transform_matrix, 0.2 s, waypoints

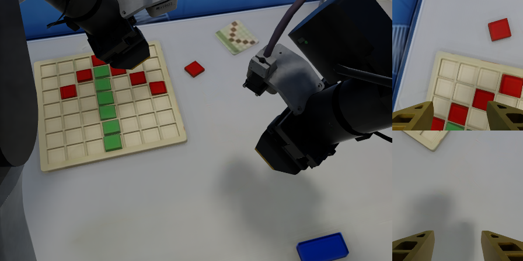R 213 -84 90, 40 29 -87, 57 -82 -1, 40. L 441 63 73, 26 -40 -88, -96 -22 -18, 44. Camera -40 95 546, 53 -15 -84, -27 -96 0
right matrix: 0.721 0.567 0.399 0.213 0.490 -0.824 0.286 -0.084 0.491 -0.011 -0.871 0.090; gripper: 0.040
left matrix: 0.119 -0.958 0.259 0.441 -0.891 -0.218 -0.398 0.063 0.438 -0.183 -0.880 0.073; gripper: 0.044

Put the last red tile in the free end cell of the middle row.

right matrix: 0.721 0.567 0.398 0.213 0.490 -0.824 0.286 -0.084 0.490 -0.011 -0.872 0.090; gripper: 0.041
left matrix: 0.393 -0.878 0.272 0.426 -0.757 -0.477 -0.447 -0.010 0.522 -0.031 -0.852 0.046; gripper: 0.045
